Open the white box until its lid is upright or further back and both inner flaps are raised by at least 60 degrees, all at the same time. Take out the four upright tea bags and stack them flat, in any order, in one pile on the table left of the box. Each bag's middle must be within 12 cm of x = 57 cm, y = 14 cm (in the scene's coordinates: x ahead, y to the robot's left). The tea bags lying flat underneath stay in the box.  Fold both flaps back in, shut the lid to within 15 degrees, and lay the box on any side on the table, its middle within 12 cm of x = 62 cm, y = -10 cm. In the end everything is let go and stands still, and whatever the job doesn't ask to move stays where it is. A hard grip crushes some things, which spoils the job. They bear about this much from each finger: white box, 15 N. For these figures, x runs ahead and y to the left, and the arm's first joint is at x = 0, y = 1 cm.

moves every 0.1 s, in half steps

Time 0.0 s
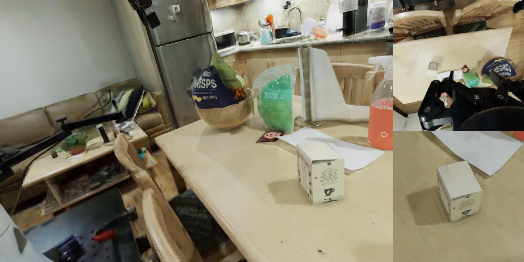C523 R477494390519595524468483593088e375425296

R521520497493500499500
R543542492483500498500
R565560489476502498500
R561548493480502497500
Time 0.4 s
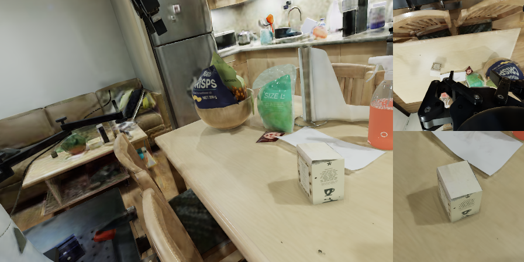C523 R481500388518597517467490594088e378423299

R569548500480502497500
R574546502479502496500
R582552500475504493500
R567538506481504495500
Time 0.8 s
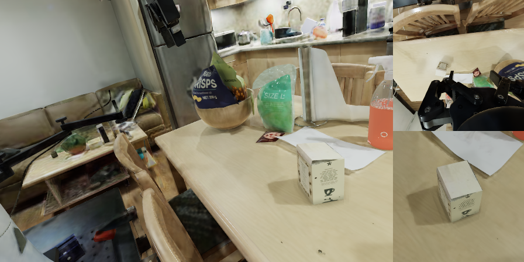C523 R489509386519598506468501595088e387421306

R570542506482504496500
R574544504479502496500
R583552501476502495500
R567540506482502496500
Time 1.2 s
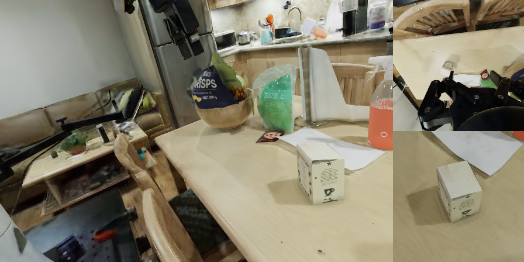C523 R497516384520598495468512594088e396419312

R571544508482504496500
R576546505481504495500
R584554503476504495500
R567542506482502496500
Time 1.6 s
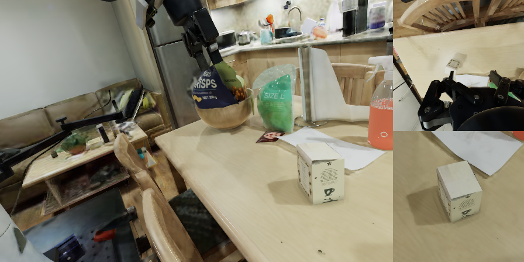C523 R506524383522596484469522593088e408419318

R569546505481502499500
R573546503478504498500
R579552497475504496500
R562540500480504497500
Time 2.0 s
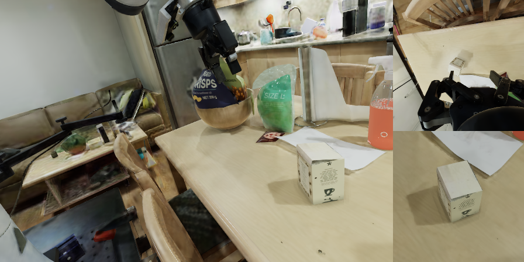C523 R513531382523594476469531590088e419421322

R564544500478504498500
R570546497476504498500
R579550494473506497500
R564540500480506497500
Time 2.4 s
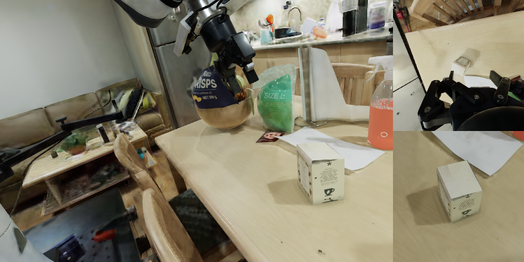C523 R522540380524590465470541586088e432426327

R567544501480506497500
R571546499477504497500
R579552494472504495500
R564540499477504497500
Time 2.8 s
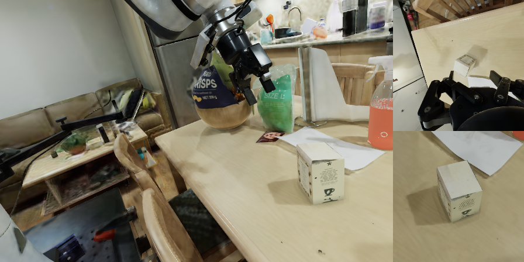C523 R530548379524586456471550582088e443433332

R566546499477504497500
R572546498475504496500
R578548495474504494500
R568540498478504494500
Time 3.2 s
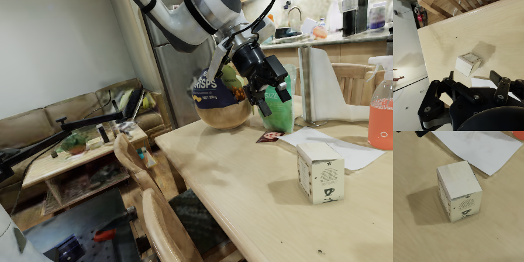C523 R538556378524581447471558576088e451441338

R562536500481504495500
R557528500481504495500
R552520498483504494500
R547516501484504495500
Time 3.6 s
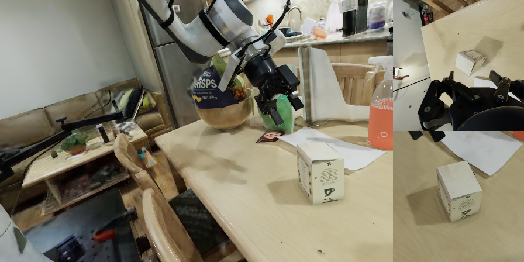C523 R544561377524577441472563572088e457448342

R541512500485504494500
R537508500488502495500
R532504500488502495500
R530502499488502495500
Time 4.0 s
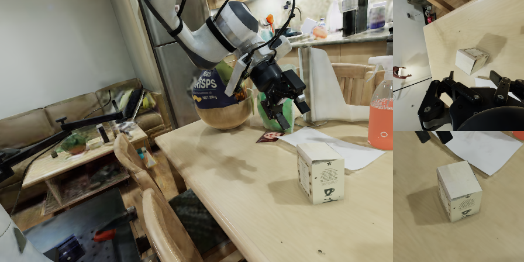C523 R548565377524574437473567569088e460454345

R530502499489502497500
R530502499489500497500
R524498498491500496500
R520494498492500498500
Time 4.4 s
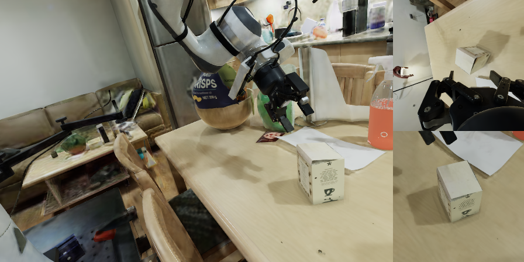C523 R550567377524573436474569568088e461457347

R517490497494500497500
R515486498494500497500
R513486499494500497500
R512486498495500498500
R512488498495500498500
R512488498
R511490499
R511490499
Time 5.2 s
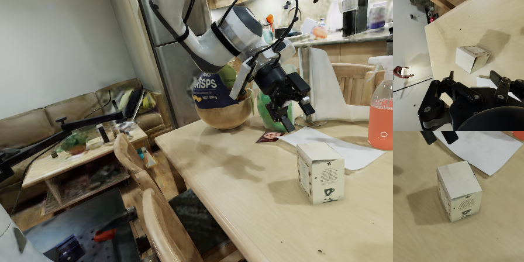C523 R550567377524572435475569568088e462457347

R511490499
R511488499
R511488499
R509490500
R508492498
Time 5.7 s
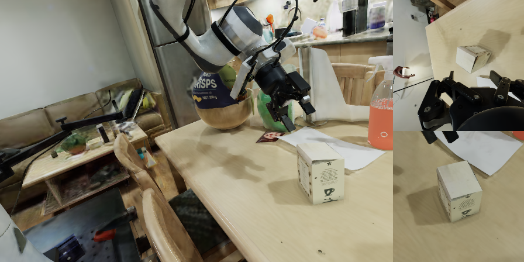C523 R551566377524572435475569568088e462458348

R508492498
R508492498
R508492498
R508492498
R508492498
R506494499
R504496500
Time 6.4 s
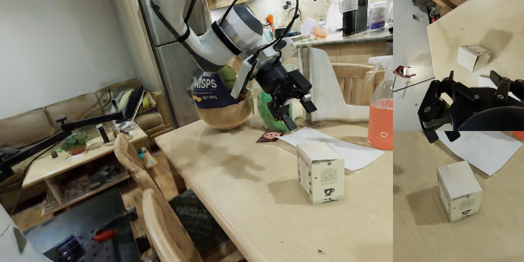C523 R551566377524571434475570567088e462458348

hold
hold
hold
R500510488
R502522478
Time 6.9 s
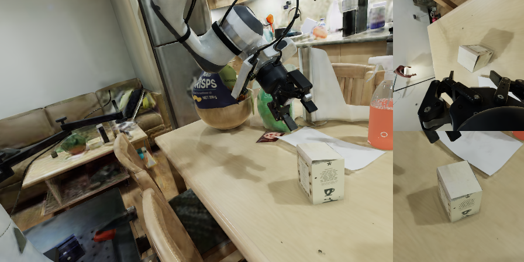C523 R552566376524570433475571566088e462458348

R501532469
R498540464
R497532474
R496532477506498499500
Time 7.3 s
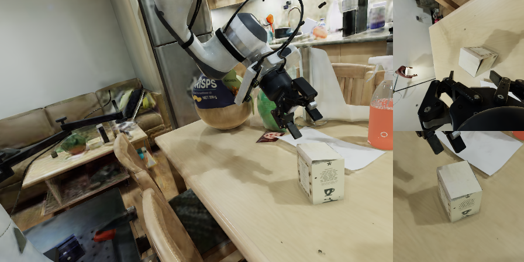C523 R552570372524569431475573564088e463460348

R495528480508498498500
R495528480508498498500
R495520480507500496500
R494514481507500496500
